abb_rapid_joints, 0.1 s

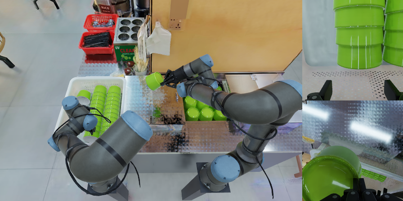R joints -67 -103 -115 -27 135 103, 511 -37 318, 0 75 -66, -94 -23 -26, 3. L joints -40 -70 -148 -54 96 52, 247 442 163, -8 3 -100, -2 -100 -3, 78. Camera -197 44 1188, 56 -1 -83, -1 -100 0
T_ROB_R: MoveAbsJ [-67.3,-102.9,-114.7,-26.9,134.8,103.2], vmax, fine, tool0;
T_ROB_R: g_MoveTo 3.4;
T_ROB_L: MoveAbsJ [-39.6,-70.4,-147.6,-53.6,95.9,51.6], vmax, fine, tool0;
T_ROB_L: g_MoveTo 77.7;

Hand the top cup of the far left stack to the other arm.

T_ROB_R: MoveAbsJ [-62.1,-106.5,-119.5,-3.3,140.7,118.1], vmax, fine, tool0;
T_ROB_R: g_MoveTo 0.4;
T_ROB_L: MoveAbsJ [-37.1,-72.1,-151.1,-49.7,95.6,53.1], vmax, fine, tool0;
T_ROB_L: g_MoveTo 77.6;
